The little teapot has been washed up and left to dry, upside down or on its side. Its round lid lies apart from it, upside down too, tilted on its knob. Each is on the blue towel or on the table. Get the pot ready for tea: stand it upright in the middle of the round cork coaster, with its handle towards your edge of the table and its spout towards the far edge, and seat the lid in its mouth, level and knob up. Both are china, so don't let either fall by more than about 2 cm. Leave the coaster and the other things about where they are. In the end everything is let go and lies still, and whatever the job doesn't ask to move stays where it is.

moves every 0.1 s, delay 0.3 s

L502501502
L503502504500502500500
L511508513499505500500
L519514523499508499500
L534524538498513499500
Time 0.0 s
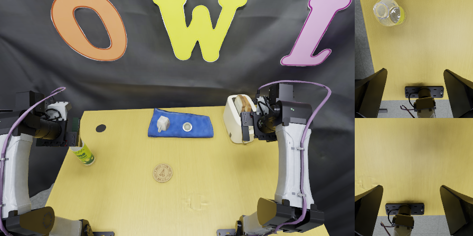C549 R571646349500587549600499501087 L393646345500588548600501499087

L543532548499516499500
L551537556500516499500
L554538559502515499500
L556538560505512498500
L557539560507510498500
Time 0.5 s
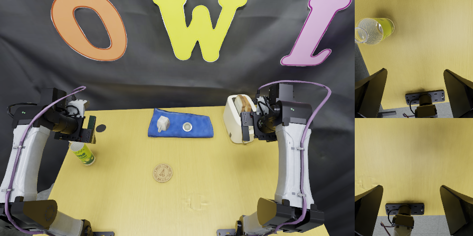C549 R571646349500587549600499501087 L406656358509589544598500481087

L558540558508508498500
L560540559510506498500
L561542558511505497500
L561543557513504496500
L561543557514503495500
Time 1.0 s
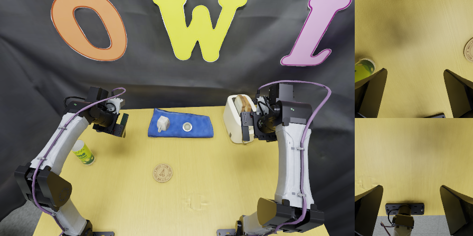C549 R571646349500587549600499501087 L429673379518588545593499464087

L562542557516502495500
L562539554517502494500
L561535551519502493500
L550524543518501493500
L540516536516501493500
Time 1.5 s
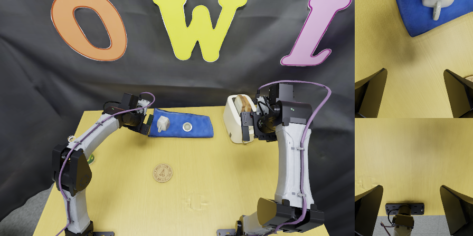C549 R571646349500587549600499501087 L453692397525581553590501457087

L525508526512500495500
L515504518508499496500
L509502511505499498500
L507503507503499498500
L506504505
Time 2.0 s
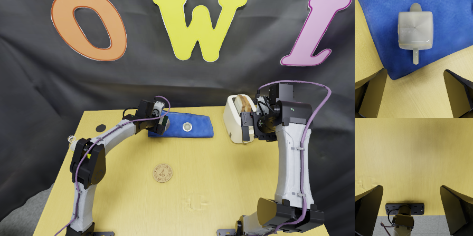C549 R571646349500587549600499501087 L467700409531570564589502454087

L506505503
L505506503
L505506502
L505507502
L505507502
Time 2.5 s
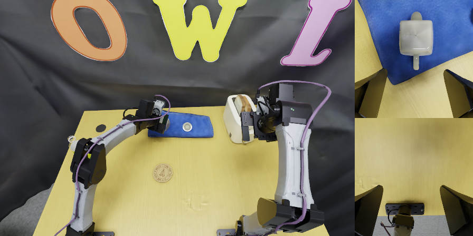C549 R571646349500587549600499501087 L467699410532569565589502455087

L505507502
L505507502
L505507502
L504507501
L504506501
L504505501
L504505501
L504505501
L503505501
L503505501
L503505501
L503505501
L503505501
L503505500
L502503500
hold
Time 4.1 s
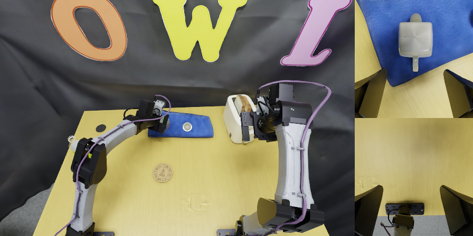C549 R571646349500587549600499501087 L468700410532568566589502455087

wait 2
L500502501
L501503503
L504508509
L506512515
L510512523
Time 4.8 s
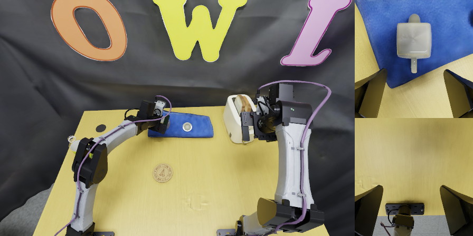C549 R571646349500587549600499501087 L469701410532569565589502455087

L512510527501500498500
L512507528
L510508525
L506507517499500498500
L502506510
